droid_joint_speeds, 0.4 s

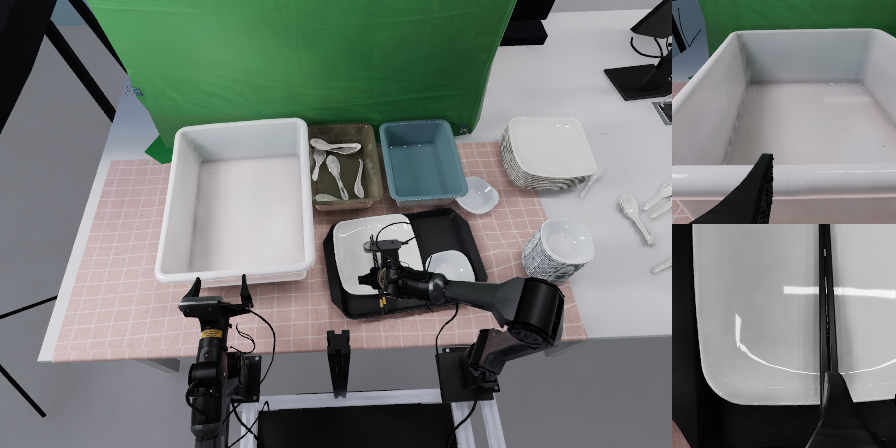R joints 60 84 -47 -31 48 77, 211 -93 103, 41 -1 -91, 5 -100 3, 33. L joints 1 1 -2 -2 16 4, 181 303 184, 98 3 -19, 3 -100 -3, 100. Camera -159 36 1055, 48 -1 -87, -4 -100 -1

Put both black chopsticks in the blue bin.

[-0.20, 0.40, 0.11, -0.37, -0.50, 0.30, 0.66, 0.00, 0.00, 0.00, 0.00, 0.00, 0.00, 0.00]
